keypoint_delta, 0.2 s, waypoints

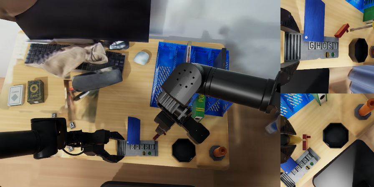R 90 908 193, 0 100 0, -70 0 -71, 22. L -79 1053 135, 64 76 1, 1 0 -100, 64. Camera 1071, 0 94 34, 100 0 0

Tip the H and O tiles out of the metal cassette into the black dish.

R500500500485499484516500516 L500500500500500541500500459
